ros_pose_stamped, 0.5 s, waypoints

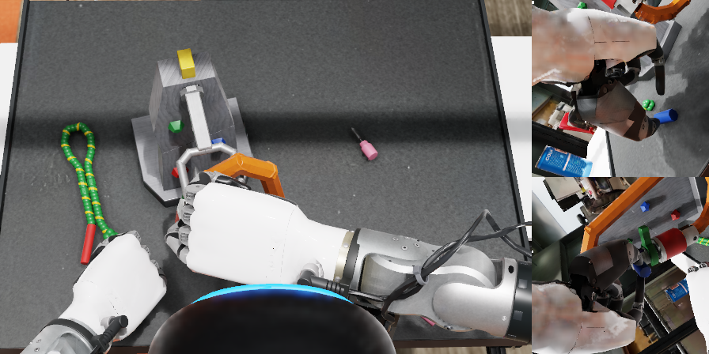R 265 52 199, 59 37 -71, -19 93 32, 14, tips 5 87 180, -5 118 177, -14 82 116, -32 84 115, -51 89 116. L 243 157 36, 32 26 -91, -62 78 0, 33, tips -3 -73 184, -12 -124 179, -21 -81 116, -38 -83 114, -56 -87 113. Camera 2 17 861, 42 -3 -91, -1 -100 3
right_pose: {position: {x: 0.2652, y: 0.0522, z: 0.1993}, orientation: {x: -0.037, y: 0.925, z: 0.188, w: 0.329}}
right_gripper: {position: 0.0137}
right_thumb: {thumb_x: 0.0051, thumb_y: 0.0870, thumb_z: 0.1800}
right_index: {index_x: -0.0053, index_y: 0.1180, index_z: 0.1774}
right_middle: {middle_x: -0.0145, middle_y: 0.0816, middle_z: 0.1160}
right_ring: {ring_x: -0.0320, ring_y: 0.0837, ring_z: 0.1150}
right_little: {little_x: -0.0506, little_y: 0.0886, little_z: 0.1161}
left_pose: {position: {x: 0.2432, y: 0.1574, z: 0.0357}, orientation: {x: -0.322, y: 0.923, z: 0.069, w: 0.199}}
left_gripper: {position: 0.0330}
left_thumb: {thumb_x: -0.0030, thumb_y: -0.0726, thumb_z: 0.1840}
left_index: {index_x: -0.0121, index_y: -0.1240, index_z: 0.1794}
left_middle: {middle_x: -0.0209, middle_y: -0.0811, middle_z: 0.1159}
left_ring: {ring_x: -0.0377, ring_y: -0.0826, ring_z: 0.1137}
left_little: {little_x: -0.0557, little_y: -0.0872, little_z: 0.1127}

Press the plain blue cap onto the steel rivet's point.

right_pose: {position: {x: 0.2650, y: 0.0521, z: 0.1992}, orientation: {x: -0.037, y: 0.925, z: 0.188, w: 0.329}}
right_gripper: {position: 0.0000}
right_thumb: {thumb_x: 0.0051, thumb_y: 0.0864, thumb_z: 0.1802}
right_index: {index_x: -0.0053, index_y: 0.1176, index_z: 0.1773}
right_middle: {middle_x: -0.0144, middle_y: 0.0817, middle_z: 0.1157}
left_pose: {position: {x: 0.2538, y: 0.1643, z: 0.0086}, orientation: {x: -0.309, y: 0.927, z: 0.068, w: 0.201}}
left_gripper: {position: 0.0300}
left_index: {index_x: -0.0121, index_y: -0.1242, index_z: 0.1795}
